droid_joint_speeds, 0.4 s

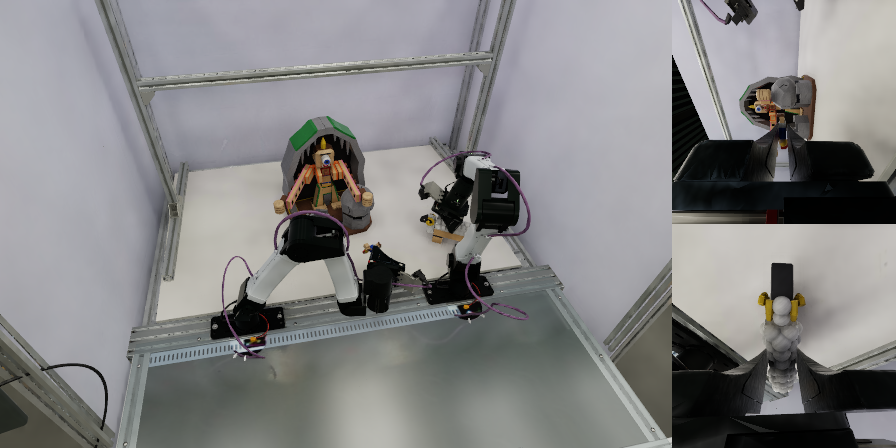R joints -15 73 49 -60 -14 -72, 198 -352 77, 15 21 -96, 85 -53 2, 38. L joints -101 124 47 78 -75 91, 109 -83 107, 91 -41 -1, -1 0 -100, 11. Camera -687 178 999, 72 -13 -69, -18 -98 0

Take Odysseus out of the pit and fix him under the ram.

[0.41, -0.07, 0.26, -0.31, 0.02, 0.19, 1.00, 0.00, 0.00, 0.00, 0.00, 0.00, 0.00, 1.00]
